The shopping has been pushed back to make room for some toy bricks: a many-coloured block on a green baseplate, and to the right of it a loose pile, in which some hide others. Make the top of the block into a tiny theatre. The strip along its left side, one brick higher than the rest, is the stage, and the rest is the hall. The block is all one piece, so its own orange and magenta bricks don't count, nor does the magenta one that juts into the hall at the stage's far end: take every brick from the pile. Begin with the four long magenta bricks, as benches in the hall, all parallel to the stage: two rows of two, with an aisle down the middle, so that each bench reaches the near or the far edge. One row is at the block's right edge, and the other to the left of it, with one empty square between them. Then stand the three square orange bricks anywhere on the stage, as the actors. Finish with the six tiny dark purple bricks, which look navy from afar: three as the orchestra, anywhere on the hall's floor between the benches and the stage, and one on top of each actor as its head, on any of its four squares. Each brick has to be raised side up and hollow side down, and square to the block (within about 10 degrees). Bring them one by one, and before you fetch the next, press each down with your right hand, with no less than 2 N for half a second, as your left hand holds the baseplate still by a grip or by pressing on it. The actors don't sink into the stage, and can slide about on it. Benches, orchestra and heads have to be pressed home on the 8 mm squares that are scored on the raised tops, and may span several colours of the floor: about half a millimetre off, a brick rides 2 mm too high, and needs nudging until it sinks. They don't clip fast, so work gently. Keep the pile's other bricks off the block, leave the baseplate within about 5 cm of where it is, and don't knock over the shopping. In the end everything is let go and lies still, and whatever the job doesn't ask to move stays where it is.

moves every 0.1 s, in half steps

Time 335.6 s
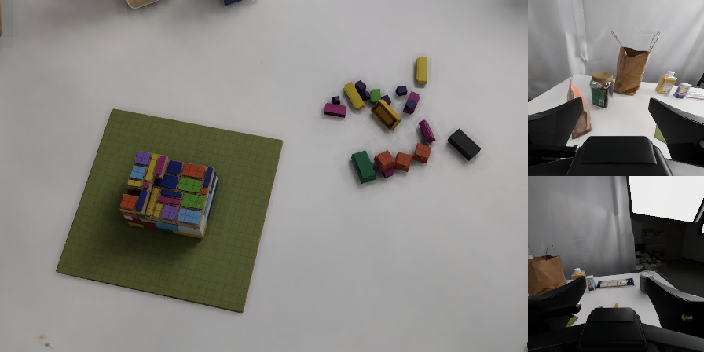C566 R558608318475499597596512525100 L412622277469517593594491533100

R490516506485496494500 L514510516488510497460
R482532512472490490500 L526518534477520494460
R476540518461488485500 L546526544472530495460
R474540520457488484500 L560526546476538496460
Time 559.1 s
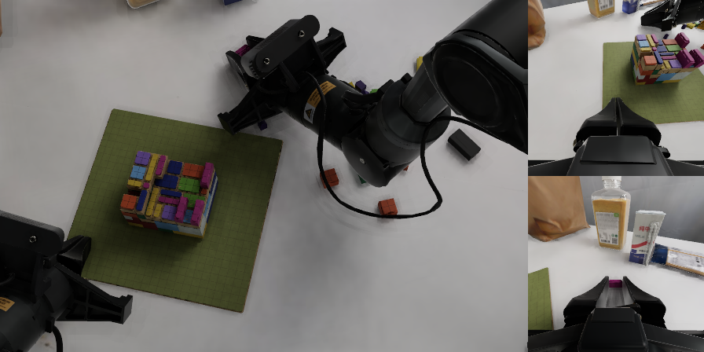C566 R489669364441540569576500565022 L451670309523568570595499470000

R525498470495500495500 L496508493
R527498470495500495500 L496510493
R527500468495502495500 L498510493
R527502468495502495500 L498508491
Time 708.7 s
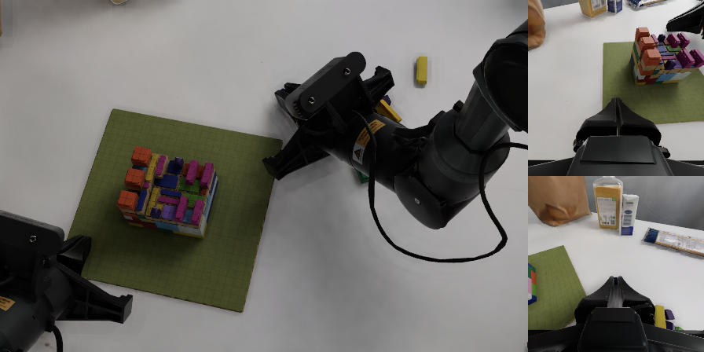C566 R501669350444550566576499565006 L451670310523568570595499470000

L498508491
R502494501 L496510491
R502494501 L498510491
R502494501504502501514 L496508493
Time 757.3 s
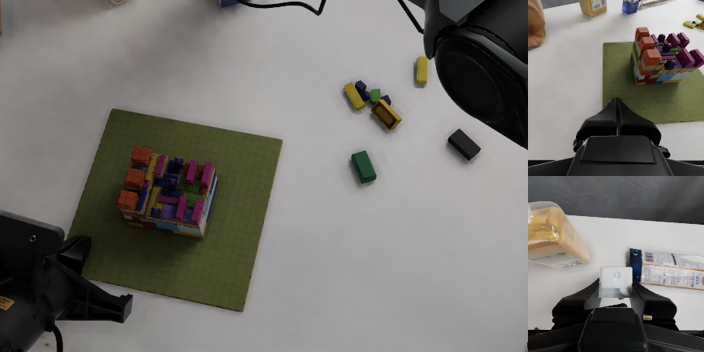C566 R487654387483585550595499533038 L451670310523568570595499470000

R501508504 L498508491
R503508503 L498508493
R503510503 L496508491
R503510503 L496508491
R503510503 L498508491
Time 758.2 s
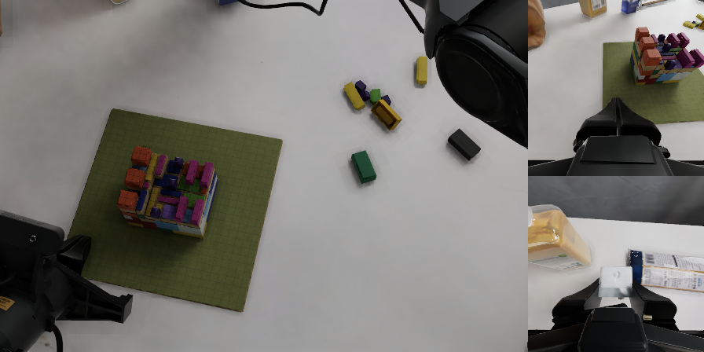C566 R487654388482584551594500533038 L451670310523568570595499470000

R504506499 L498508491
R504506499 L498508493
R502506499 L498508491
R502506499 L498508491
R502506499 L498508491
R502504499 L498508493
R502504499 L498508491
R502504499 L496508491
R502504499 L496508491
R502504499 L498508493
R502504499 L498508493
R502504499 L498508491
R502504499 L498508491
R502504499 L498508491
R502504499 L498508493
R502502499501500498521 L498508491
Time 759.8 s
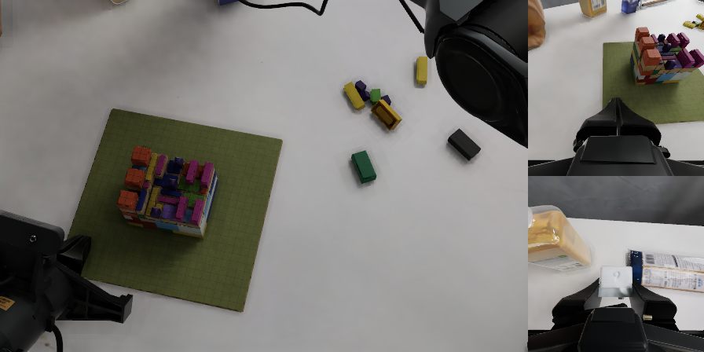C566 R487655388482584551595500533042 L451670310523568570595499470000

R502502499501500498521 L498508491
R501500498501500498513 L498508491
R496488501 L498508493
R493482502 L498508493
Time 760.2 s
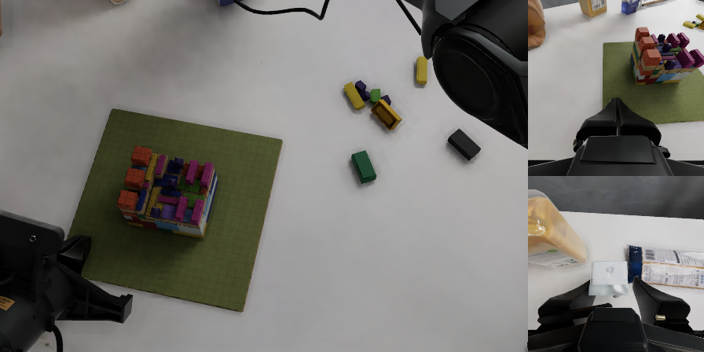C566 R488658387484586549595500532058 L451670310523568570595499470000

R493482502 L498508491
R493484502 L498510491
R493484502 L498508491
R494486500 L498508491
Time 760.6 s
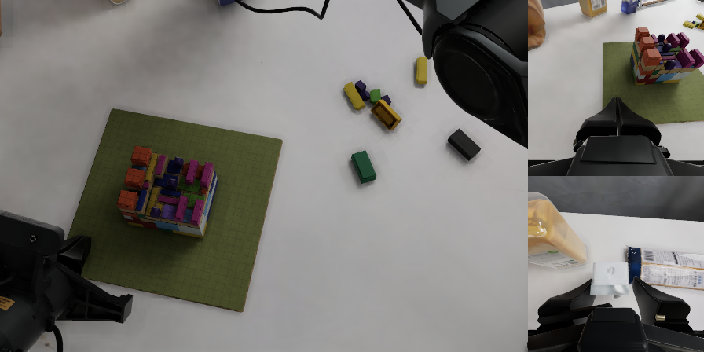C566 R488657388484585550595499532058 L451670310523568570595499470000

R494472490 L496508491
R497456481 L496508493
R503448474 L498508493
R506448471 L498508491
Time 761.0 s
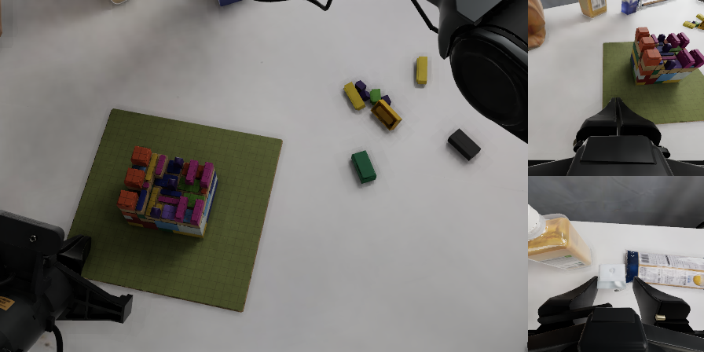C566 R488648386483584552595500532058 L451670310523568570595499470000

R508452471 L498508491
R508456469 L498508491
R479472478504492501538 L498508491
R447486488513486506538 L498508491
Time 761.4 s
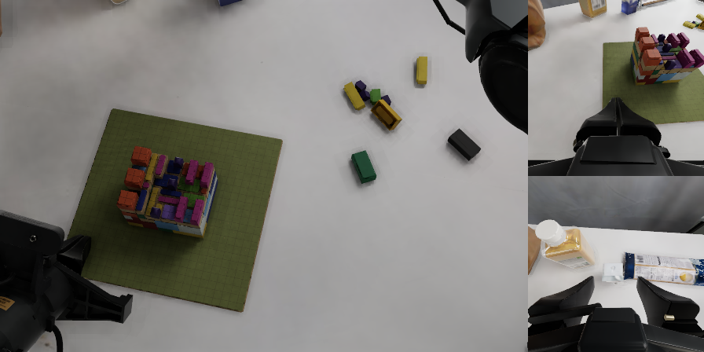C566 R488640383482583554595499532081 L451670310523568570595499470000

R421498493520480510524 L498508491
R409498500526476511505 L498508493
R434506500518484509500 L498508493
R442510501514486508500 L498508491
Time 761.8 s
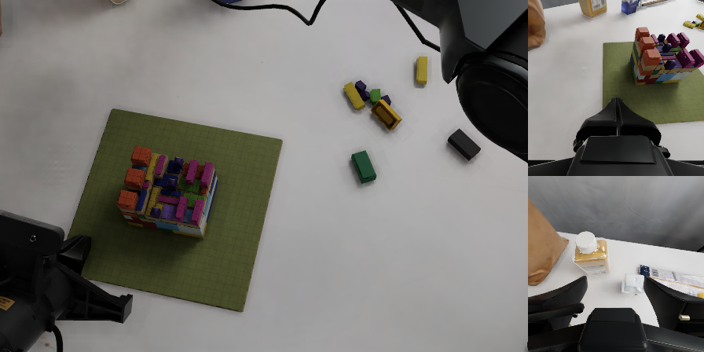C566 R477638383473575560591499542095 L451670310523568570595499470000

R446508502514486508500 L498508491
R446508502514486508500 L498508491
R456506502512488508500 L498508493
R458504501511490507500 L498508491
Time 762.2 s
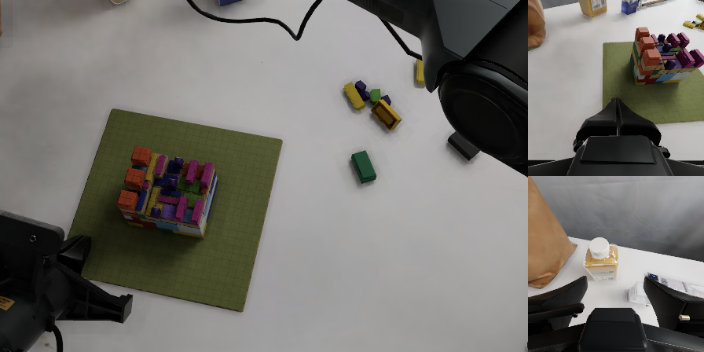C566 R470638383467569564588499547095 L451670310523568570595499470000

R463504500509492507500 L498508491
R467504499507492504500 L498508491
R469506500505492504500 L498508491
R471506500505492505500 L498508491
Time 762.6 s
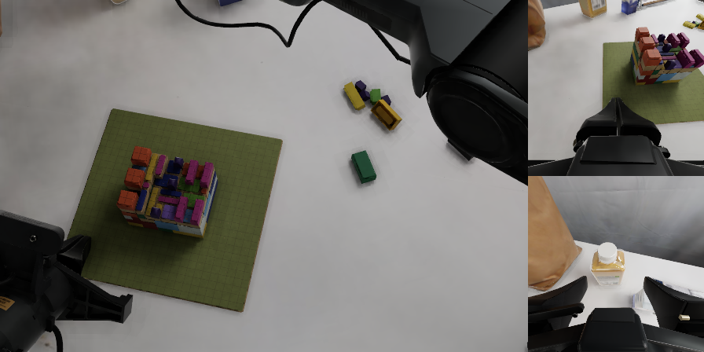C566 R466638384463565566587499550095 L451670310523568570595499470000

R471506500505494505500 L498508493
R471506498507494506500 L498508493
R478506498505494504500 L496508491
R482506497501494502500 L498508491
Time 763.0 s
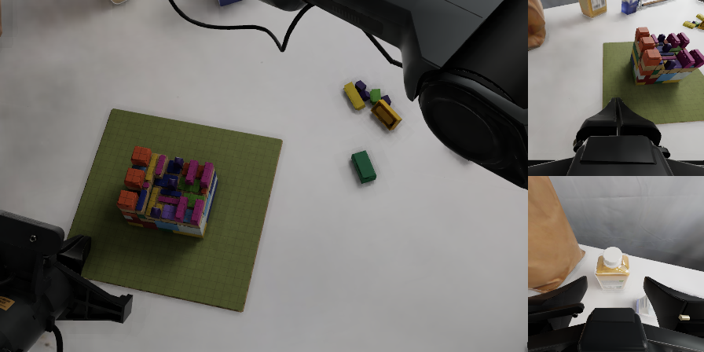C566 R463637384460562567586499551095 L451670310523568570595499470000

R488510497 L498508493
R490512497 L498508493
R492512498 L496508491
R492510498 L498508491
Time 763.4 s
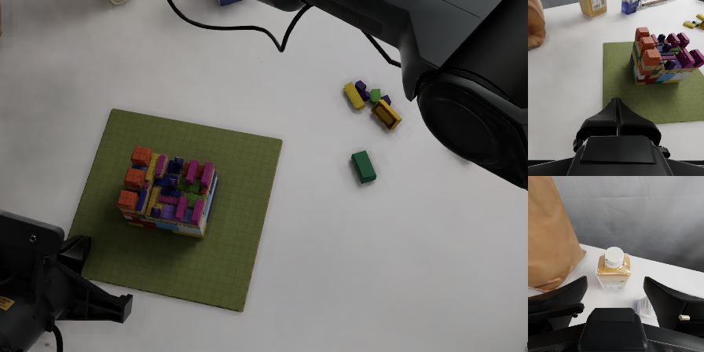C566 R463637384460563567585499552095 L451670310523568570595499470000

R494508498 L498508491
R496504499 L498508491
L498508491
L498508491
